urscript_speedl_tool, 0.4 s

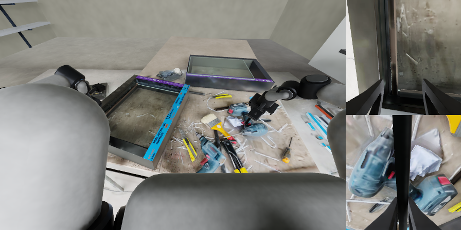R 408 433 436, 3 98 21, -69 -13 71, 11. L -400 433 454, -11 95 28, 92 21 -34, 44. Base. Camera 588, 0 71 70, 100 0 0

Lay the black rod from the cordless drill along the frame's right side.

speedl(in_tool([0.132, 0.070, -0.033, 0.10, -0.04, -0.16]), a=5) # right
rq_move(255) # right
speedl(in_tool([0.000, 0.000, 0.000, 0.00, 0.00, 0.00]), a=5) # left
rq_move(127) # left
set_base([0.000, 0.000, 0.000])
